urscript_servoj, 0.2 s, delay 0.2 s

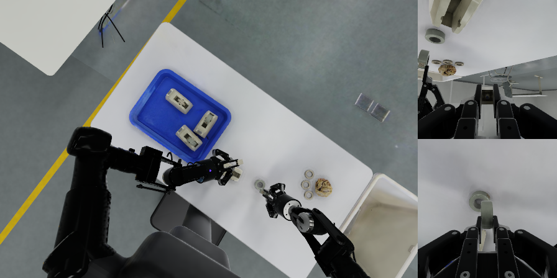R joints 67 -25 -30 75 32 -6 -25, 280 -151 90, -4 29 -96, -94 -34 -6, 18. L joints -38 24 5 -95 121 5 27, 310 32 150, 57 -58 -58, 71 71 -1, 17. Camera 306 148 1003, 3 2 -100, 56 -83 0
servoj([1.1729, -0.4286, -0.5191, 1.3134, 0.5652, -0.0999, -0.4365]) # right
rq_move(202) # right
servoj([-0.6689, 0.4104, 0.0931, -1.6567, 2.1160, 0.0828, 0.4775]) # left
rq_move(206) # left

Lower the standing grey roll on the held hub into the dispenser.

servoj([1.1629, -0.3762, -0.3630, 1.4273, 0.9966, -0.2153, -0.0827]) # right
rq_move(255) # right
rq_move(223) # left
